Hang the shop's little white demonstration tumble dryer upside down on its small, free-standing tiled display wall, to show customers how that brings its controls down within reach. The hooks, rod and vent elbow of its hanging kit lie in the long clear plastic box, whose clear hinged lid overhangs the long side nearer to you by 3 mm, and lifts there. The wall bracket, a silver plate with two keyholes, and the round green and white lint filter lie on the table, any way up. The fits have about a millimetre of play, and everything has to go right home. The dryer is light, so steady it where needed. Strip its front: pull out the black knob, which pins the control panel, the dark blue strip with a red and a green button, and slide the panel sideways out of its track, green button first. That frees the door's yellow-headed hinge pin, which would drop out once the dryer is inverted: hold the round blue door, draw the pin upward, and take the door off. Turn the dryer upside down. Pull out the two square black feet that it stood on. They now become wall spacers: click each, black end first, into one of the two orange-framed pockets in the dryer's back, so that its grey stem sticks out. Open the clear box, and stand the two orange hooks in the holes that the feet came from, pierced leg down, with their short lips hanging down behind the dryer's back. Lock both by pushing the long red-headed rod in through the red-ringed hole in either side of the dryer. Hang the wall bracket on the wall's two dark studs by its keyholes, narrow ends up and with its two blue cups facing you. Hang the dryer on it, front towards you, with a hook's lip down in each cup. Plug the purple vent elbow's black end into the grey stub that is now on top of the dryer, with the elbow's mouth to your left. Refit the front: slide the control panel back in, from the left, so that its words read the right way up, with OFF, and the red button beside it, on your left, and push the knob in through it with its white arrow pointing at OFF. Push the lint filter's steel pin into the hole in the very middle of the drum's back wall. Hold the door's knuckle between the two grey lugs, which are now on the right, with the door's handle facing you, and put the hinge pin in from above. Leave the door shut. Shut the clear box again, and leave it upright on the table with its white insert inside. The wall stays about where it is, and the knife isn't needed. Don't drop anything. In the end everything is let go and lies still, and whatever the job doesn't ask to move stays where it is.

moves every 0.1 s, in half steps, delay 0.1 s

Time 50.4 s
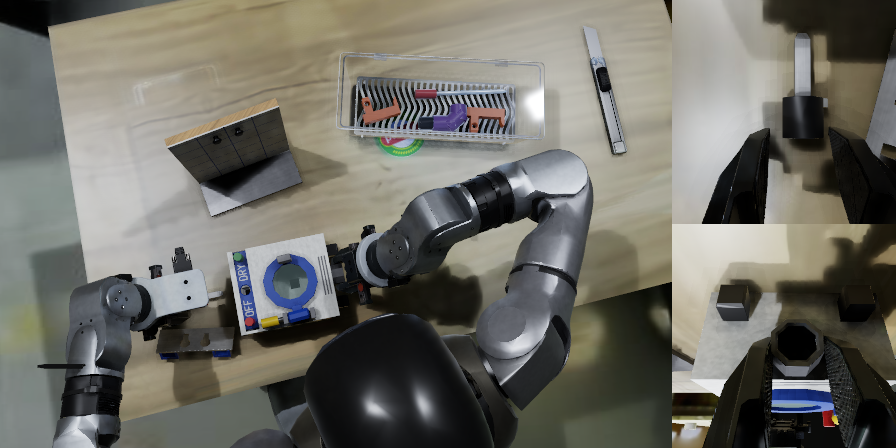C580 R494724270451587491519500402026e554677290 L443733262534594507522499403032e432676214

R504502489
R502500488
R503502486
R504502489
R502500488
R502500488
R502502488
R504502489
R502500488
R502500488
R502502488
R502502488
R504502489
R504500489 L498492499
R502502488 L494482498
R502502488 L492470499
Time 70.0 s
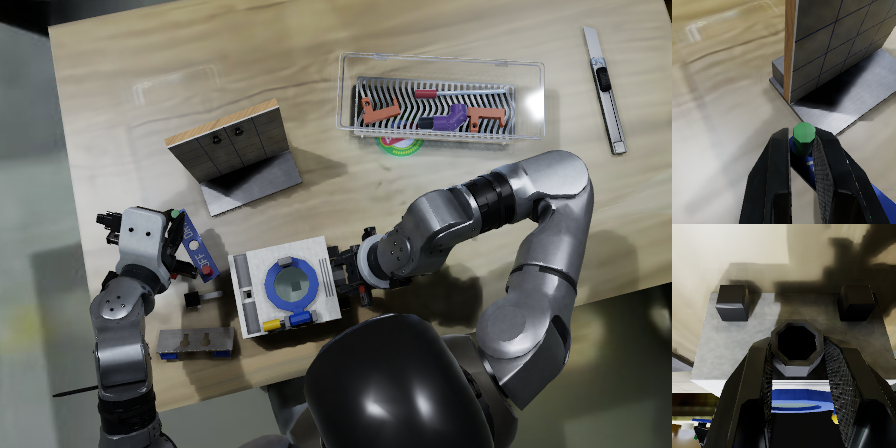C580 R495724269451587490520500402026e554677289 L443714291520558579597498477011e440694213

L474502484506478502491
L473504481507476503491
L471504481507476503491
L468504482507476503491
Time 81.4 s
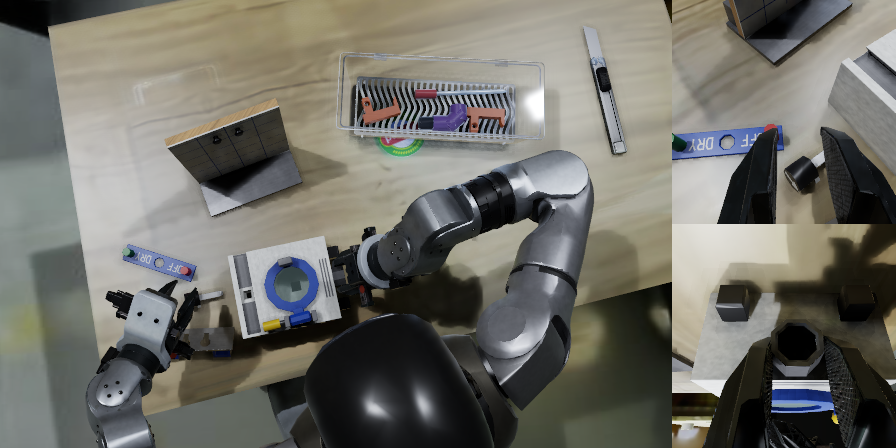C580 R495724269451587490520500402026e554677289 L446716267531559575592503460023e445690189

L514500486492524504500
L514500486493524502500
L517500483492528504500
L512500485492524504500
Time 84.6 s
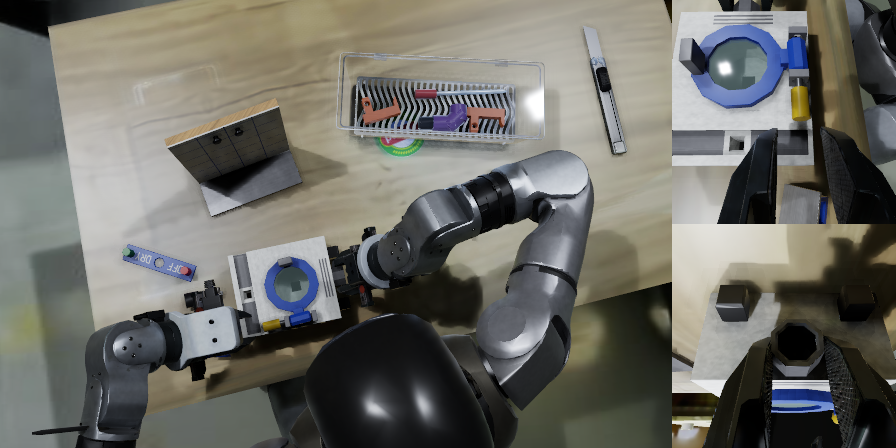C580 R495724269451587490520500402026e554677289 L469711252569571514519500402023e434675200

hold
L495500502
L497498503
L497500503
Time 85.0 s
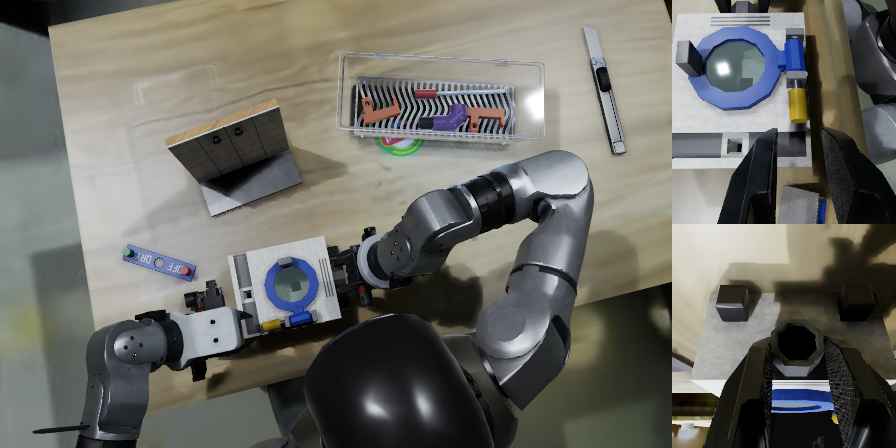C580 R495724269451587490520500402026e554677289 L469711252569571513519500402023e434675200

hold
hold
hold
hold
hold
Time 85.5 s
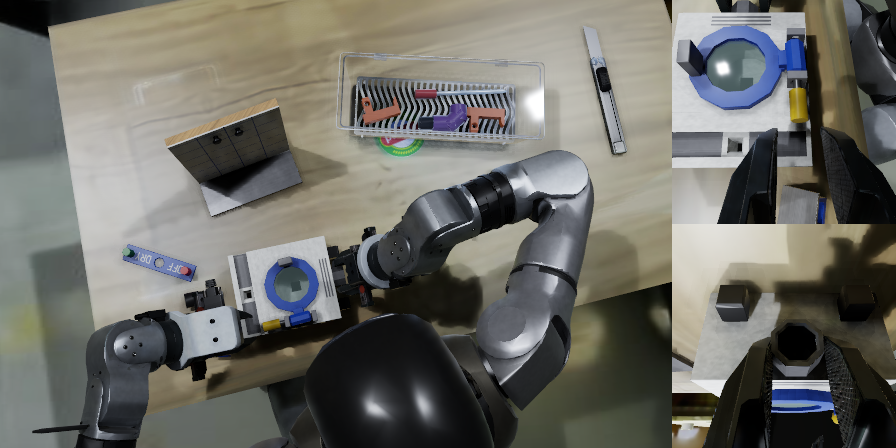C580 R495724269451587490520500402026e554677289 L469711252569571513519499402023e434675200

hold
hold
hold
L504504500503500499500
L509510499
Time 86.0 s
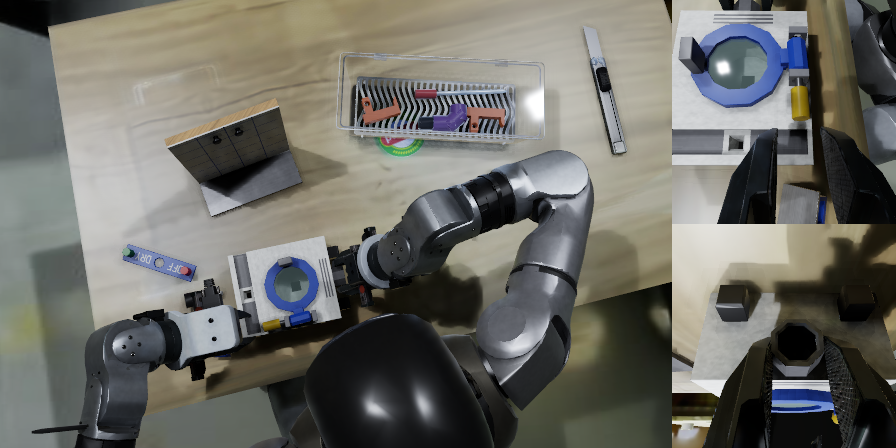C580 R495724269451587490520500402026e554677289 L469711252569571513520499402023e434675200

L511514500504500501500
L511514500505500504500
L510516497
L510514497
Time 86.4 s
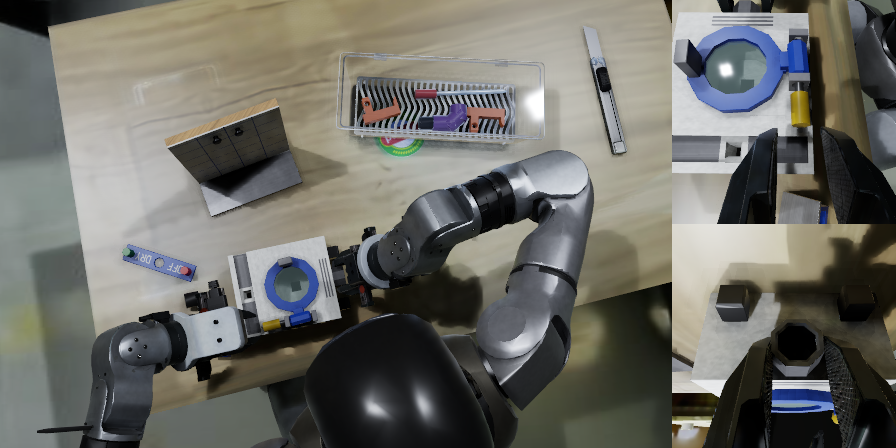C580 R495724269451587490520500402026e554677289 L470712252570570515521500402023e434676199

L509514499503500503500
L508514496
L507512498
L509512499
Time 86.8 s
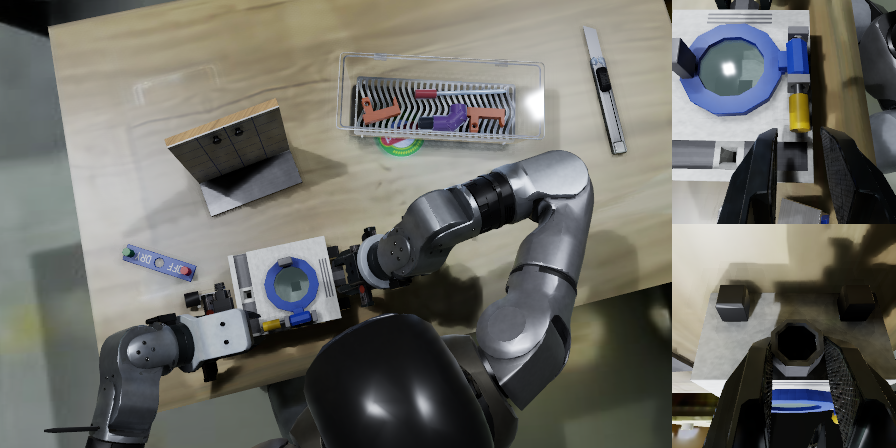C580 R495724269451587490520500402026e554677289 L471714252569570517522501402023e435677199

L509512499
L509512499
L508510501
L510510502
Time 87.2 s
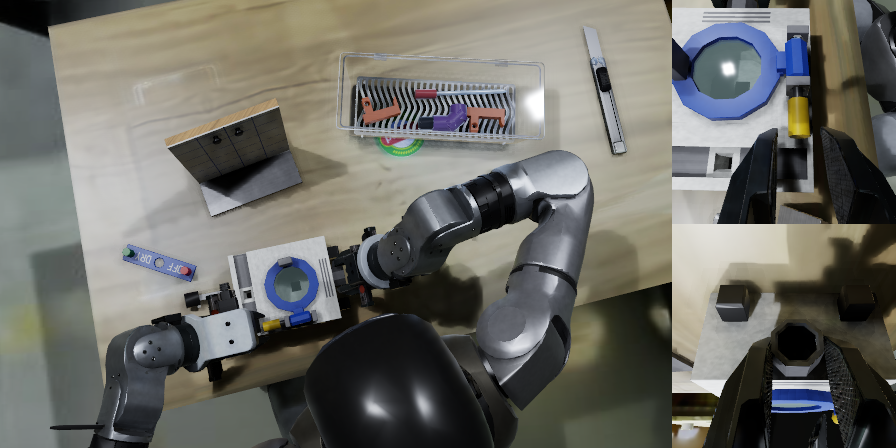C580 R495724269451587490520500402026e554677289 L473716252569570517522501402023e435678199

L510510502
L509512499
L506508500
L504506500
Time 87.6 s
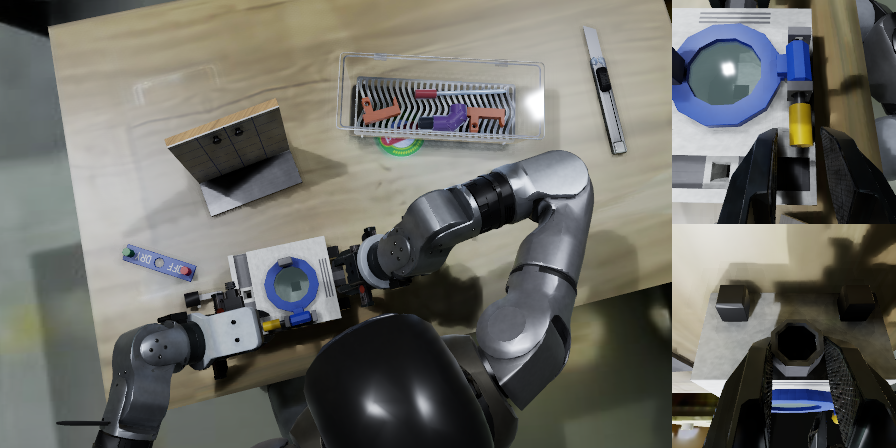C580 R495724269451587490520500402026e554677289 L474717253569570517522501402023e435679200

L503504499
hold
hold
hold
hold
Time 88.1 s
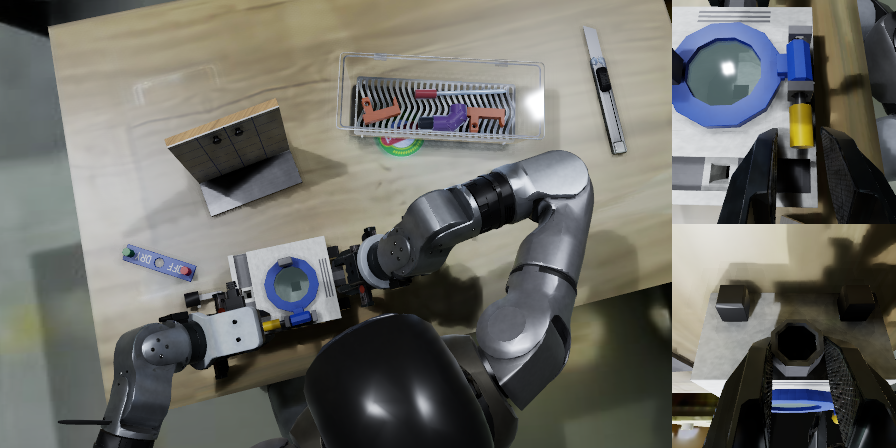C580 R495724269451587490520500402026e554677289 L474717253569571517522501402023e435679200

hold
hold
L503500499500502500478
L500500500500500500478
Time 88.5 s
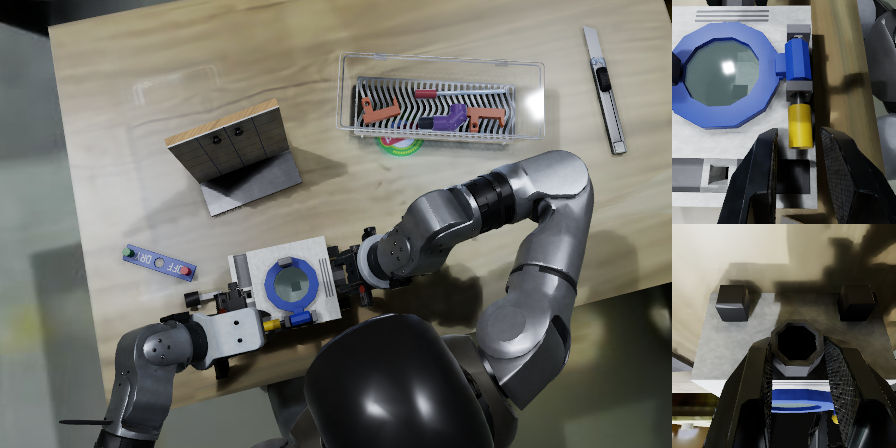C580 R495724269451587490520500402026e554677289 L474718253568571517522502402018e435679200

L500500500500500500489
L500500500501500498489
L501500498500500500489
hold
hold
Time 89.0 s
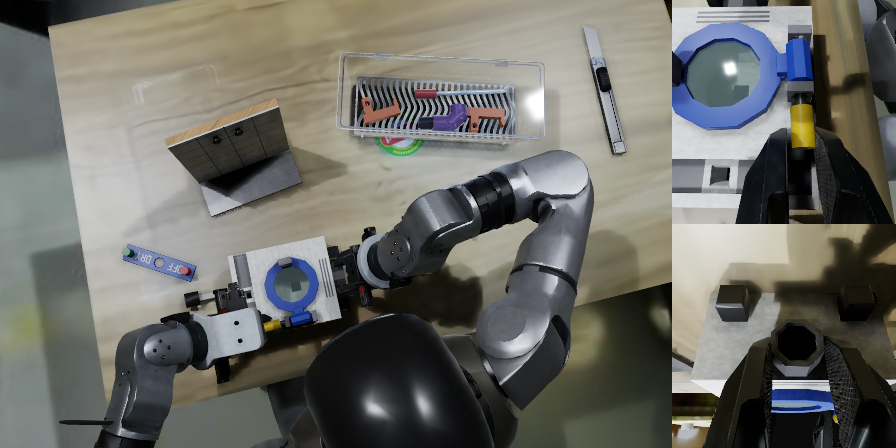C580 R495724269451587490520500402026e554677289 L474718253568571517521503402012e435679200

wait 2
L491498496
L482498496
L474500497
L479500499
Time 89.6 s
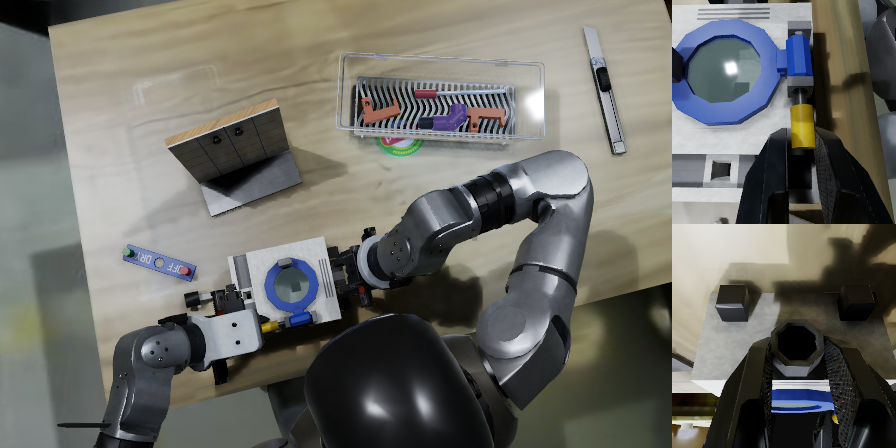C580 R494724269451587490520500402026e554677289 L473718252568571517521503402012e435679199

L479500499
L477500498
L475500497
L477500498
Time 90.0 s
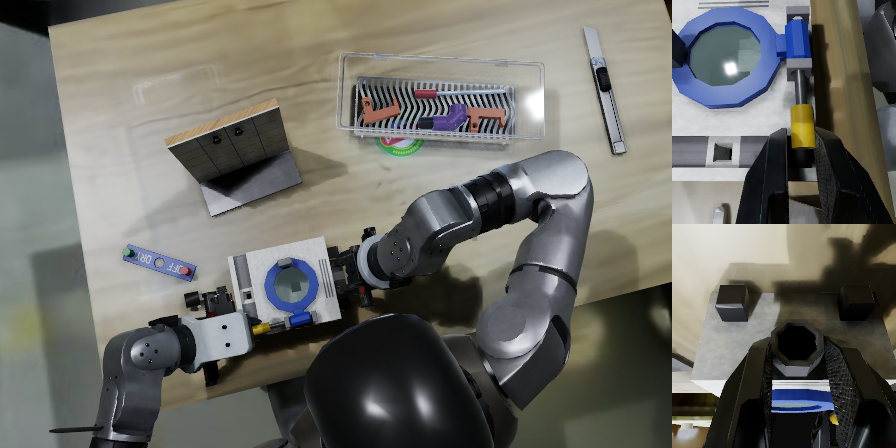C580 R494724269451587490520500402026e554677289 L471718252569571517521503402012e435679198

L477500498
L479500499
L481500499
L483500500
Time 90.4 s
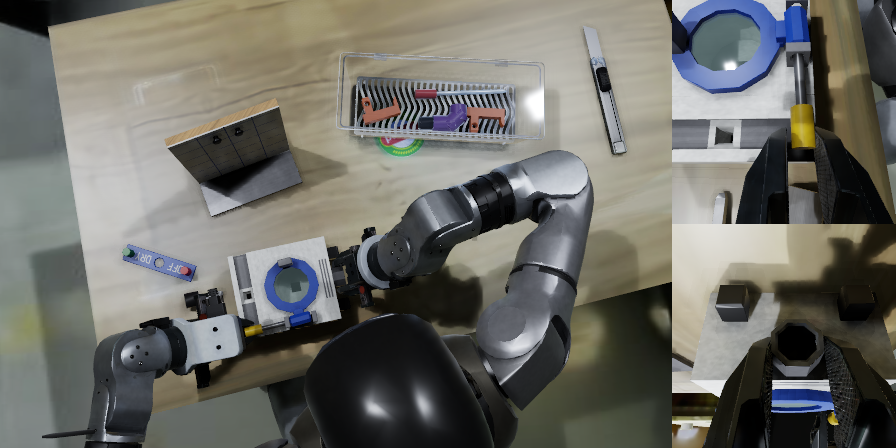C580 R494724269451587490520500402026e554677289 L468718251569571517520504402012e435678198

L481500499
L481498499
L481498499e496482500
L481500499e496482500
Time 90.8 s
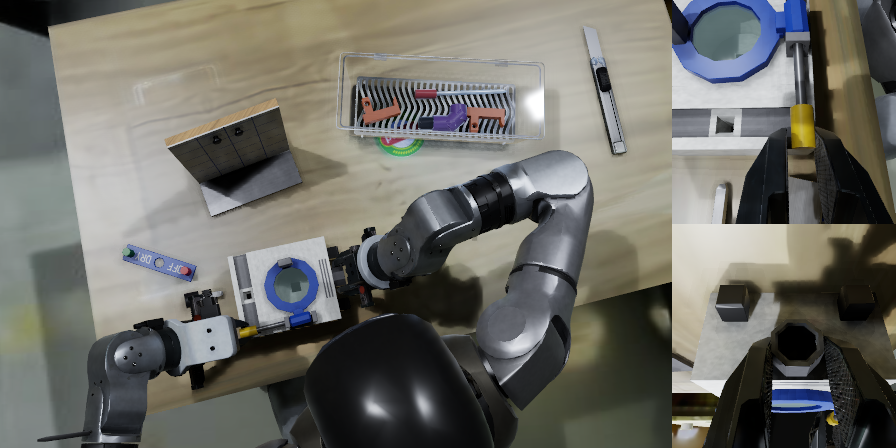C580 R494724269451587490520500402026e554677289 L466718251568571516520503402012e435678198

L484500498
L489496502
L485496501
L485496501
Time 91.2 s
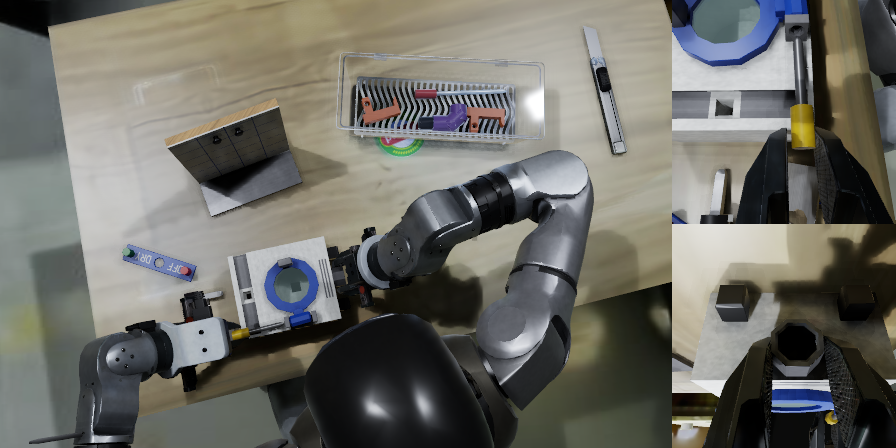C580 R494724269451587490520500402026e554677289 L464718250568572516521503402012e435676198

L489496502
L492494504
L494494504
L496494505
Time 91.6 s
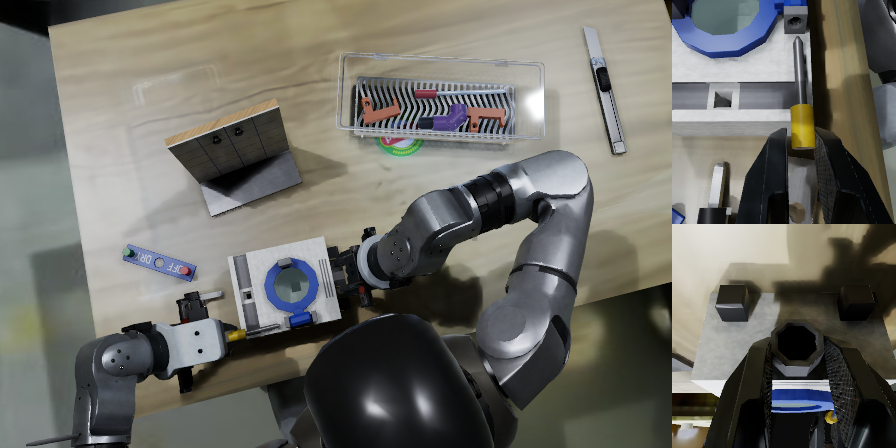C580 R494724269451587490520500402026e554678289 L463718250568572516521502402012e435676197

L496496505
L496496505
L496494505
L496494505
L496496505
L496494505
L496496505
L496496505
L496496505
R501500498498500499514 L496494505
R500500500498500499512 L496494505
R500500500501500498509 L496496505
R494496511506504502500 L496496505
R494494511506504502500 L496496505
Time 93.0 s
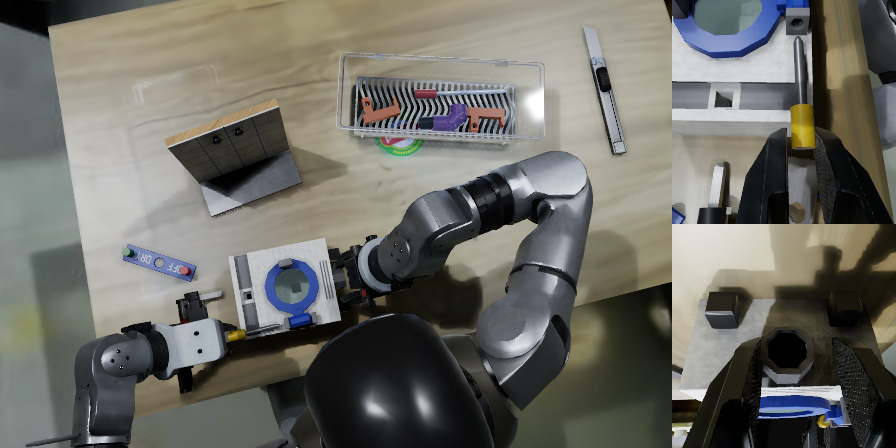C580 R495725267453587486522496402036e554678289 L463718250568571516521502402012e435676197

R493494512505504504500 L496496505
R493494512505502504500 L496496505
R493494512505502504500 L496496505
R493494514505504504500 L497496503
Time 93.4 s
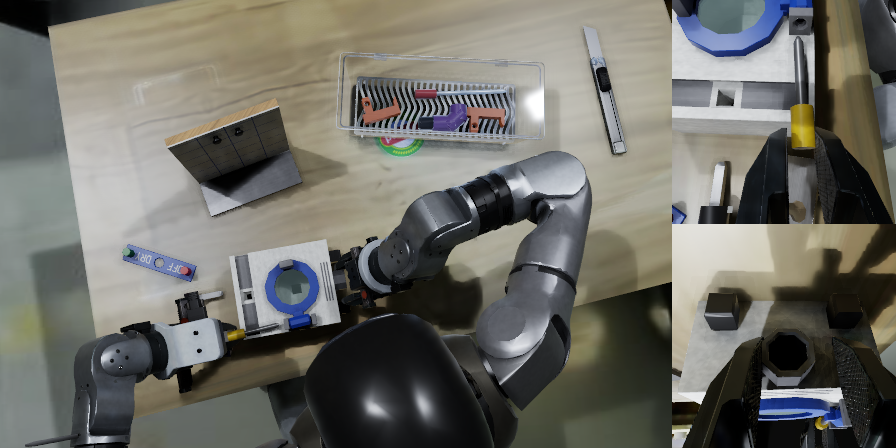C580 R496725267453587486522495402036e554678289 L463718250568571516521502402012e435676197

R492494516507504505500 L497496503
R492492516507504505500 L499496504
R492492516507504505500 L499496504
R492492516507504505500 L497498501
R492492516507504505500 L497498501
R491492518507504505500
R490494515507504505500 L499498502
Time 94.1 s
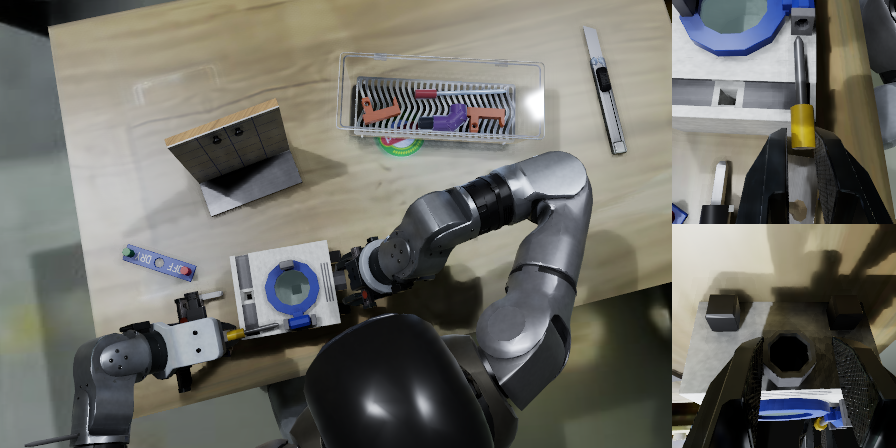C580 R496725267454587485522495402036e554678289 L463718250568571517521502402012e435676198

R491494514507504505500
R491494514505504504500 L499496502
R491494512505502504500
R493494512505502504500
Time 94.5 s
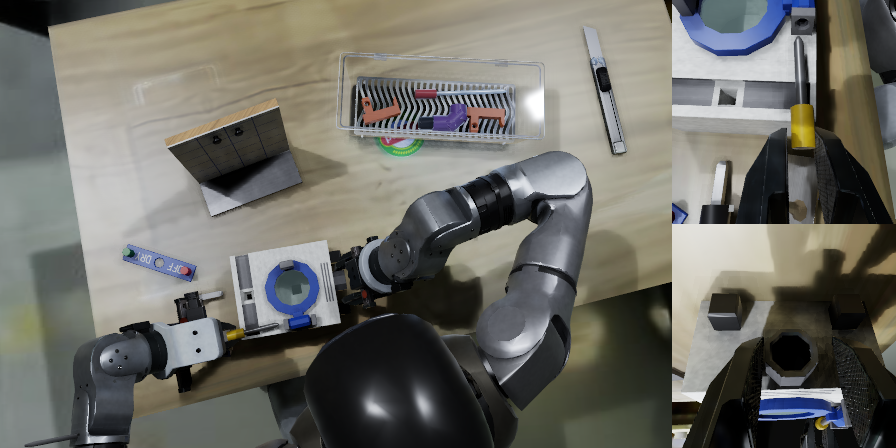C580 R496725267453587486521496402036e554678289 L463718250568571517521502402012e435676198

R493494512505502504500
R491494514505504504500
R491494514506504502500
R493494514506504502500
